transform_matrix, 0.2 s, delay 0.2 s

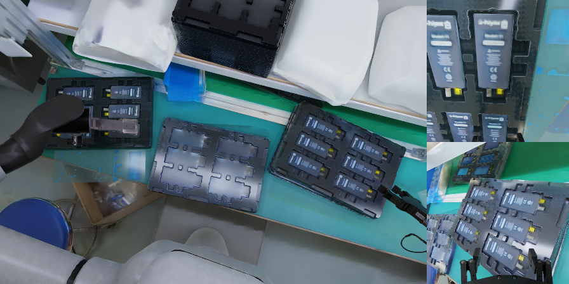R 339 -425 135, 52 61 -60, 21 -77 -60, 71. L 280 464 59, 2 32 -95, -95 -29 -12, 60. Camera 184 22 998, 18 5 -98, 27 -96 0
right matrix: 0.826 0.214 0.522 0.339 -0.187 -0.769 0.611 -0.425 0.532 -0.602 -0.595 0.135; gripper: 0.071
left matrix: 0.312 -0.950 0.018 0.280 -0.900 -0.290 0.324 0.464 -0.303 -0.117 -0.946 0.059; gripper: 0.060

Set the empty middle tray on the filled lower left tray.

right matrix: 0.722 0.310 0.619 0.317 -0.137 -0.812 0.567 -0.305 0.679 -0.494 -0.544 0.152
left matrix: 0.499 -0.798 0.338 0.274 -0.857 -0.511 0.057 0.373 0.127 -0.319 -0.939 0.066; gripper: 0.070
